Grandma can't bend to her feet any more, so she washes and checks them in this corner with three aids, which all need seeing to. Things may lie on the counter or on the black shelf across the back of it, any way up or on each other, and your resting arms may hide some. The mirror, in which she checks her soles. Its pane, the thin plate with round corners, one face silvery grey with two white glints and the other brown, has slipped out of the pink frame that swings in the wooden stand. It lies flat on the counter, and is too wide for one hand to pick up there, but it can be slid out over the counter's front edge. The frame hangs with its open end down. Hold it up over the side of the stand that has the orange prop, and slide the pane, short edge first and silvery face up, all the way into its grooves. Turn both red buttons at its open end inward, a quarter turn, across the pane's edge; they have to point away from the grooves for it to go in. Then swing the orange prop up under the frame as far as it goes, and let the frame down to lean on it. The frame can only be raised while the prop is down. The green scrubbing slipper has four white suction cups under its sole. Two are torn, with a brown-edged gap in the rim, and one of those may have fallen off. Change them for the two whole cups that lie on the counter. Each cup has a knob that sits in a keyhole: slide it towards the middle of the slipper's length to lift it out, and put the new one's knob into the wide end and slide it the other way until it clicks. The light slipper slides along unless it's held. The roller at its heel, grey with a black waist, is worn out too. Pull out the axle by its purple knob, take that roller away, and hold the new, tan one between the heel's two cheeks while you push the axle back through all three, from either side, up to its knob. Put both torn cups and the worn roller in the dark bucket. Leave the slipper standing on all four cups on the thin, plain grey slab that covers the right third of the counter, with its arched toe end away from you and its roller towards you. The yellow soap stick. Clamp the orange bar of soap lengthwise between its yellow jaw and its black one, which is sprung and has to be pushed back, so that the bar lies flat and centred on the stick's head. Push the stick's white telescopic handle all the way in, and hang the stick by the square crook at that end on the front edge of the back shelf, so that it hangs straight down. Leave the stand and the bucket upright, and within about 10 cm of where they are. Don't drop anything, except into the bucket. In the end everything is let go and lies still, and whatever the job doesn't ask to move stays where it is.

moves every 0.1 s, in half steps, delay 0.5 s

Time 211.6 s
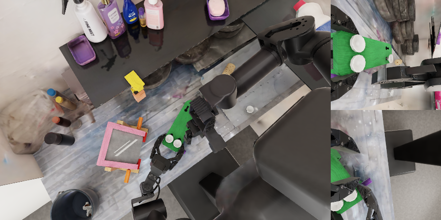C578 R534716267501595470408489461057e601625330 L511724268546536581587499450084e509649159

R648512584518572481500e609444466
R649502568518564481500e596448459
R644496553518556481500e583452456
R631490536518546481500e568460457
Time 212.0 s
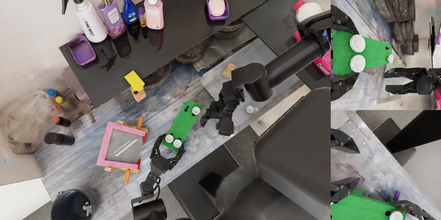C578 R557723286488595472404496528057e629614331 L511724268546536581587499450084e509649159

R612488521513536484500e553468460
R584488509509526488500e539476469
R550492506506516491500e522486482
R516496499502506498500e508496493
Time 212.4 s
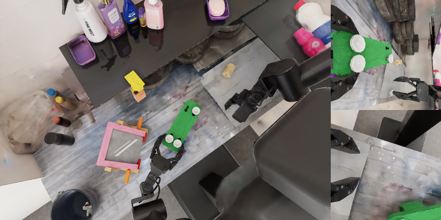C578 R582724300491599489424500565057e647604325 L511724268546536581587499450084e509649159

hold
hold
hold
hold
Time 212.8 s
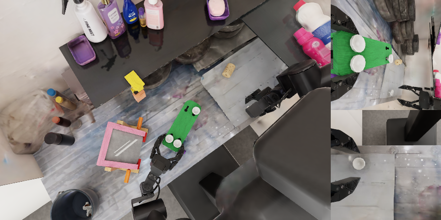C578 R603722305500600499442500581057e657598318 L511724268546536581587499450084e509649159

hold
hold
R502524500e487512512
R506566501e464532527
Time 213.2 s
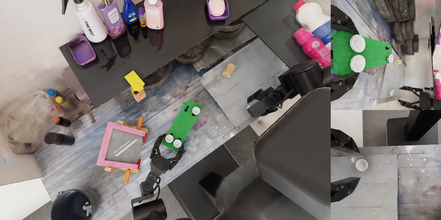C578 R604722305500600500443500582057e658598318 L511724268546536581587499450084e509649159

R510578502e457540530
R510546500e474526515
R502514498
hold
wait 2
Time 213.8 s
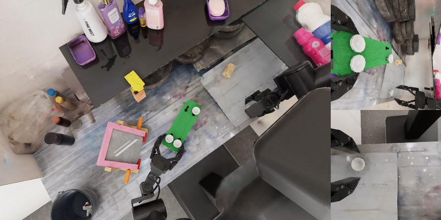C578 R604730305499600500443499582057e655600320 L511724268546536581587499450084e509649159

hold
R500500502500500498460
R500500502500500500460
R500500500500498500460
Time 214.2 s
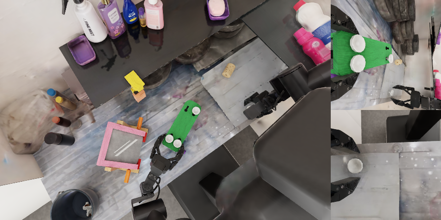C578 R605733305500600500443500582057e652603322 L511724268546536581587499450084e509649159

R502500500500500500465
R502500498500500500465
R502500500500500500465
R502488500
R502478498
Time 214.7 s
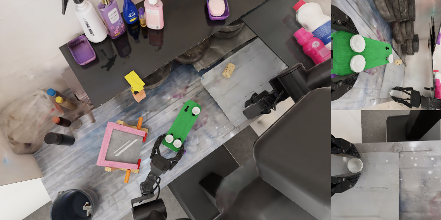C578 R604733305500600500443500582035e652603322 L511724268546536581587499450084e509649159

R500454500
R500436500
R498432502496488507490
R496438499493476515490
